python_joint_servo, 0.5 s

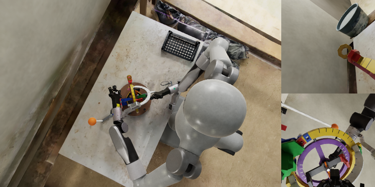R joints 7 44 -84 -88 -73 44 -55, 250 -28 167, 63 73 28, -52 13 85, 0. L joints -29 45 50 -99 7 -8 -15, 481 20 286, 54 -82 -20, -56 -17 -81, 0. Camera 256 127 1434, 6 -12 -99, -91 -42 0
right.servo_j([0.129, 0.770, -1.461, -1.531, -1.270, 0.759, -0.962])
right.gripper.move(0.000)
left.servo_j([-0.510, 0.789, 0.868, -1.735, 0.129, -0.146, -0.265])
left.gripper.move(0.000)

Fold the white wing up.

right.servo_j([-0.001, 0.587, -1.326, -1.524, -1.328, 1.027, -0.982])
left.servo_j([-0.510, 0.788, 0.867, -1.734, 0.129, -0.145, -0.265])
